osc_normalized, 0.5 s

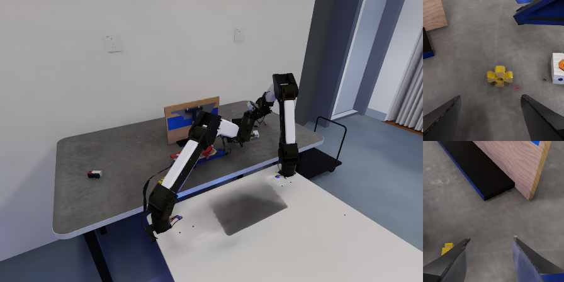R 415 -322 74, 44 72 -54, 85 -52 -1, 34. L 339 -249 46, 78 -35 -51, -40 -92 1, 50. Camera -577 430 666, 75 -43 -49, -50 -87 0

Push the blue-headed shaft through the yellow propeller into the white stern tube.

[0.048, -0.327, -0.054, -0.007, 0.001, -0.170, 0.24, 0.007, -0.015, -0.019, 0.004, -0.009, -0.002, -0.14]
